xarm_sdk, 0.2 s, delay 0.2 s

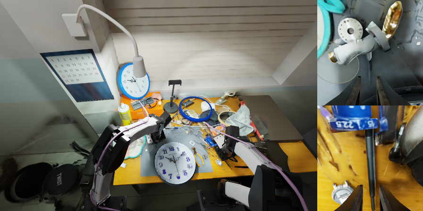R 204 -363 44, 18 -17 -97, 30 -93 22, 17. L 303 25 51, 10 3 -99, 26 -97 -1, 17. Camera -66 27 822, 65 -4 -76, -6 -100 0
right.set_servo_cartesian([203.6, -363.2, 43.7, 167.4, -6.7, 19.1])
right.set_gripper_position(159)
left.set_servo_cartesian([302.8, 24.7, 50.9, -179.6, -6.0, 14.8])
left.set_gripper_position(161)

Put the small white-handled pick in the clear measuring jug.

right.set_servo_cartesian([203.8, -363.3, 43.7, 167.4, -6.7, 19.2])
right.set_gripper_position(161)
left.set_servo_cartesian([312.9, 26.5, 48.5, -179.5, -6.0, 15.6])
left.set_gripper_position(159)
